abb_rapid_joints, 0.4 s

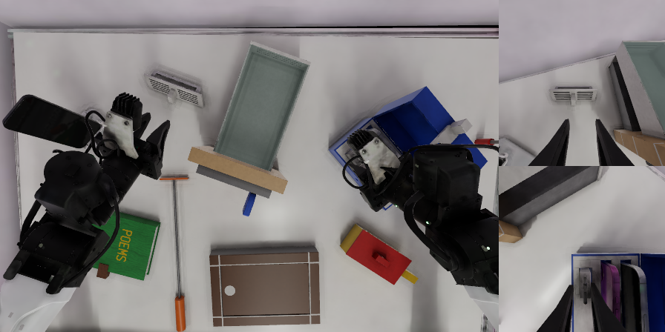R joints 18 129 102 -38 -11 -20, 498 -202 67, 33 32 -89, 65 -76 -3, 25. L joints -19 127 96 -7 3 -1, 575 190 123, 73 -31 -61, -37 -93 3, 35. Camera 537 8 599, -8 2 -100, 0 -100 -2
T_ROB_R: MoveAbsJ [17.8,129.3,102.3,-37.9,-11.2,-20.1], vmax, fine, tool0;
T_ROB_R: g_MoveTo 24.8;
T_ROB_L: MoveAbsJ [-18.9,126.7,95.8,-6.6,2.7,-0.7], vmax, fine, tool0;
T_ROB_L: g_MoveTo 35.2;

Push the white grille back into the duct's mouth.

T_ROB_R: MoveAbsJ [17.7,126.1,104.0,-40.2,-11.0,-20.4], vmax, fine, tool0;
T_ROB_R: g_MoveTo 23.8;
T_ROB_L: MoveAbsJ [-18.1,137.8,108.3,-12.6,1.2,1.0], vmax, fine, tool0;
T_ROB_L: g_MoveTo 34.2;
